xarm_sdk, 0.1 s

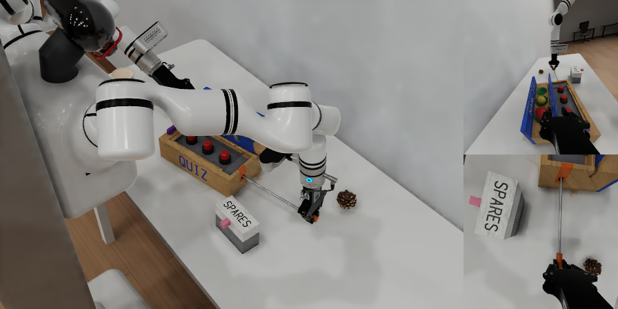R 407 -291 49, 12 -3 -99, 98 18 11, 15. L 378 145 138, 25 -79 -56, -97 -17 -19, 33. Camera -260 -773 1032, 46 55 -70, 76 -65 0
right.set_servo_cartesian([406.9, -291.5, 48.6, 173.6, 3.1, 100.0])
right.set_gripper_position(208)
left.set_servo_cartesian([378.4, 145.1, 137.7, -161.0, -53.4, -95.8])
left.set_gripper_position(449)

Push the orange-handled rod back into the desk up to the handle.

right.set_servo_cartesian([406.5, -288.7, 47.5, 173.5, 2.9, 100.1])
right.set_gripper_position(126)
left.set_servo_cartesian([378.5, 145.1, 137.6, -161.0, -53.4, -95.8])
left.set_gripper_position(433)
